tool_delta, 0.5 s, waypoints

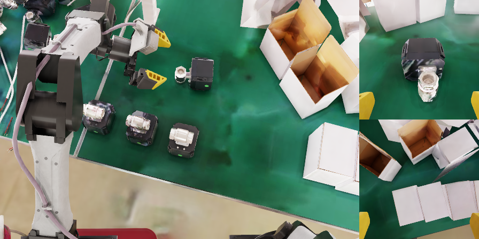R 409 536 231, 25 87 43, 87 -1 -49, 94. L -24 787 459, 93 35 -8, -9 1 -100, 93. Camera 864, 2 93 36, 100 -2 0

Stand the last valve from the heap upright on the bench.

R500500500500500500501 L501501590501501500501
